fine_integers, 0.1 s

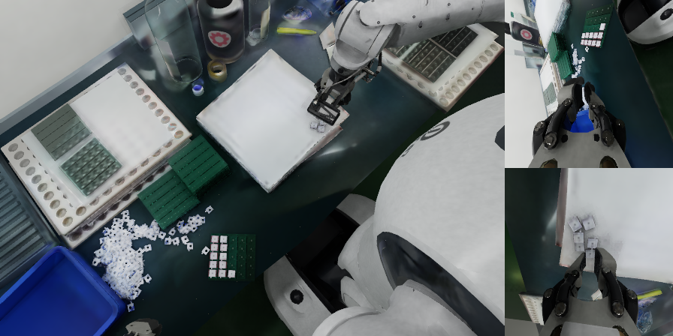R 334 -146 73, -7 23 -97, 96 26 0, 15. L 205 487 129, 30 -76 -58, -65 28 -71, 0. Camera 158 261 819, 23 -20 -95, -66 -75 0
33433,-14635,7307,-17833,-23365,-2116,1494,20508,48689,12887,11923,-24567,14140,0

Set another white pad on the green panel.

32886,-12148,9111,-17774,-23472,-2263,883,20519,48660,12916,11921,-24568,14142,28
